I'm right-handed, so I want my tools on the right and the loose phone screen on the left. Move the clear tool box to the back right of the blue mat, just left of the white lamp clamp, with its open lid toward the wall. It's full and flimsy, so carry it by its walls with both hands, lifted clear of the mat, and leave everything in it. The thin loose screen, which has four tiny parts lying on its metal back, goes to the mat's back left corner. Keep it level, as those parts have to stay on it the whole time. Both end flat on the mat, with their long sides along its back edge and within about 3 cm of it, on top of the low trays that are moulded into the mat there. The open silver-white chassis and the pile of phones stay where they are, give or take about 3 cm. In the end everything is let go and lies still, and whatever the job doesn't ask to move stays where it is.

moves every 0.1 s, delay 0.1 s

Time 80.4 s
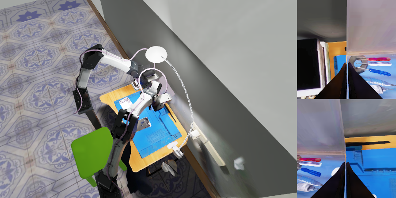C557 R520756396539590520535505406002 L504755436541590512540494409002

R510466464503497497500 L511470459500498496500
R512473462504496497500 L511475457500497497500
R510476476504497497500 L509478471501497497500
R512481475503496497500 L510483470500497497500
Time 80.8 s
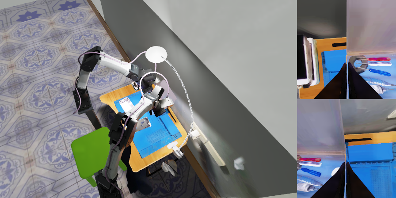C557 R521753383539590519535505407002 L505752423541590512541493409002

R513487472502496498500 L511488468500496498500
R510488474502497498500 L510490471
R514488470501497498500 L514490467499497498500
R518489469501497497500 L516490467500497498500
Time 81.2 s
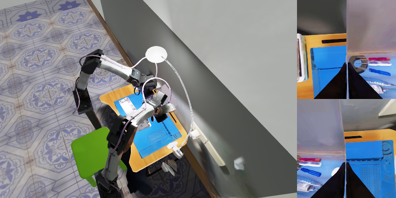C557 R523755374537591520537505407002 L507754414540591513543494410002

R515488476501497497500 L514489473500497498500
R518490472500496497500 L517492471500497498500
R521493472501496497500 L518493471501497499500
R518491476501497497500 L517492476
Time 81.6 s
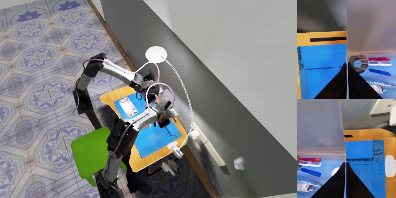C557 R527757367536591520537505407002 L510756406539591513543494410002

R522490473500496497500 L519492472500497498500
R524489472501496496500 L520490471500496498500
R527490469501496496500 L524491467501496498500
R526491468501496496500 L522493467500496498500
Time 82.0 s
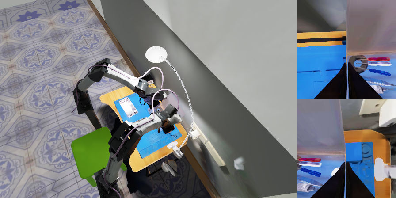C557 R534760358536591520538505408002 L516758397539591513544494410002

R519489479501495496500 L514491478501496499500
R514491485501496496500 L510492484501496499500
R512492489502496496500 L509493488501497499500
R511493490501496496500 L508495490501497498500
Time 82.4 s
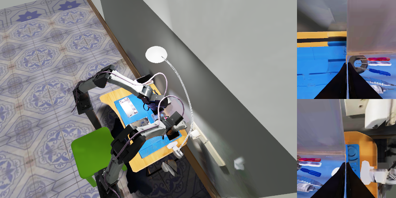C557 R538762351535591520539505408002 L520760390539591514545494411002

R509495493501496496500 L506497492501497499500
R508496497501496496500 L505497496501497499500
R507497499501497497500 L505498498
R506497500501497497500 L503499500
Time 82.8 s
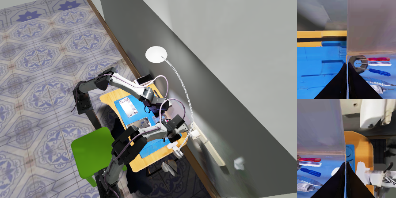C557 R539763349536591520540505408002 L522762388539591514545494411002

R506499501501497497500 L502500501
R505501501501497497500 L502503501
R505501502501497497500 L502502501
R504500501501497497500 L501502500
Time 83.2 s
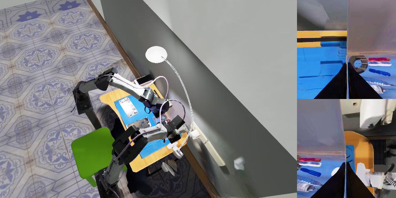C557 R540764349536591521540505408002 L522763388539591514546494411002

R504499501500497498500 L501501500
R504498501500497498500
R504497500500497498500
R504496500500497498500
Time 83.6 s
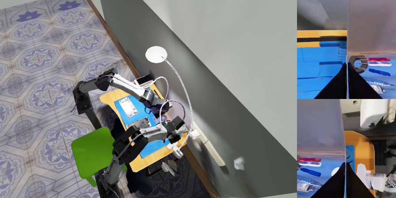C557 R540765349536591521540505408002 L522764388539591514546494411002

R504496500500497498500 L501498500
R504496501500497498500 L501498501
R504496500500497498500 L501498501
R504495500500498498500 L501497501
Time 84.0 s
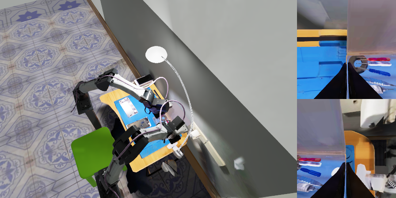C557 R540765349536591521540505409002 L522764388539591514547494412002

R504495500 L501497501
R504495500 L501497501
R504495500 L501497501
R504495500 L501497501
R504495500 L501497501
R504495500 L501497501
R504496499 L502497501
R504496500 L502498501
R503497500 L501499501
R503497500
